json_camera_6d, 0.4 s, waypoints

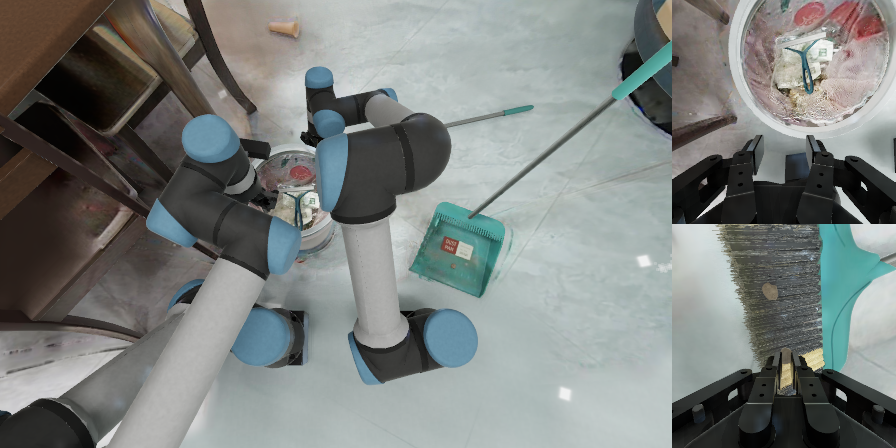R -51 -237 1180, -2 52 85, 99 14 -6, 10. L -183 -43 799, 2 30 95, 98 17 -7, 42. Camera 1139, -1 -31 -95
{"right": {"position": [-0.051, -0.237, 1.180], "rotation": [0.146, -0.842, 0.519, 0.989, 0.135, -0.059], "gripper": 0.010}, "left": {"position": [-0.183, -0.043, 0.799], "rotation": [0.180, -0.941, 0.288, 0.984, 0.166, -0.071], "gripper": 0.042}}

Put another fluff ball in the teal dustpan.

{"right": {"position": [0.086, -0.202, 1.145], "rotation": [0.182, -0.860, 0.477, 0.983, 0.141, -0.121], "gripper": 0.011}, "left": {"position": [-0.183, -0.043, 0.799], "rotation": [0.181, -0.940, 0.290, 0.983, 0.168, -0.070], "gripper": 0.042}}
